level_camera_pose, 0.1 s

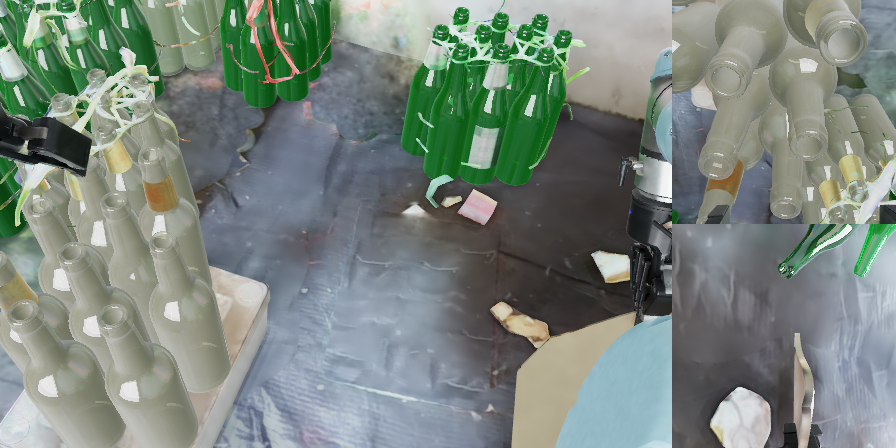R 383 650 387, 3 88 -47, -21 -45 -87, 7. L -277 424 427, 9 87 49, -99 2 14, 87. Camera 850, 1 77 64, 100 -2 0
R596662347503588453479455413007 L431606357509587549401502514087

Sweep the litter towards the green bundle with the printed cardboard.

R596667348502588453479455413000
